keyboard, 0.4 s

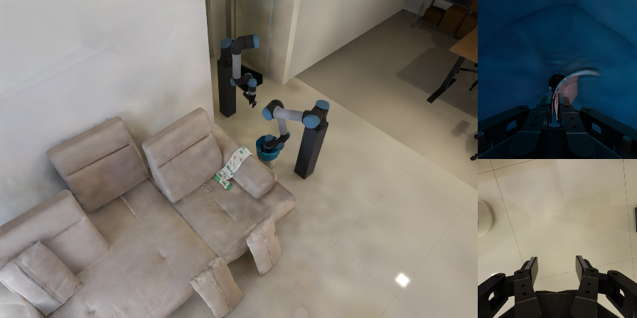R 143 2191 2424, 0 100 0, -51 0 86, 48. L 317 2567 2054, 5 100 -1, -13 1 99, 6. Camera 2677, 0 79 62, 100 -1 0

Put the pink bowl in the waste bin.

L> z24
